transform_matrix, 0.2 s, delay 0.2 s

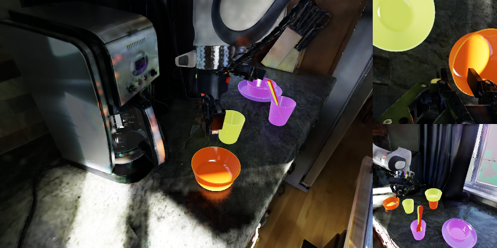R 472 195 86, -20 15 -97, -74 62 25, 32. Camera 258 540 422, 52 -60 -61, -75 -67 2
matrix: -0.643 -0.740 -0.198 0.472 -0.766 0.624 0.154 0.195 0.010 0.251 -0.968 0.086; gripper: 0.032

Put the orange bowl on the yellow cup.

matrix: -0.645 -0.740 -0.192 0.467 -0.764 0.626 0.154 0.201 0.006 0.247 -0.969 0.048
